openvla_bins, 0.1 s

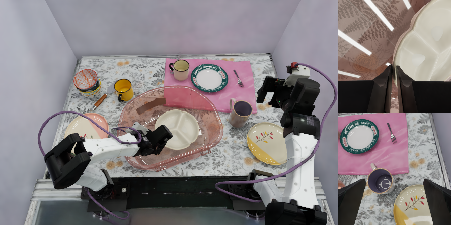R 386 -75 818, 7 -57 82, 99 12 0, 91. L -34 141 987, 7 -2 100, 55 -83 -6, 5. Camera 958, -2 -51 -86

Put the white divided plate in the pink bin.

128 128 128 128 128 128 253 128 128 128 128 128 128 0
